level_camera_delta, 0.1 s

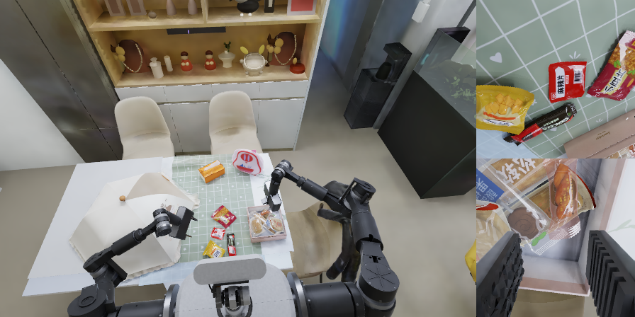R 146 1207 657, -5 100 -1, -26 0 96, 31. L -272 1193 527, 30 94 19, 28 -27 92, 80. Camera 1342, -2 77 64, 100 2 0

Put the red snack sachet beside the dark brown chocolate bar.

R500504497500501501499 L523519518495498507500
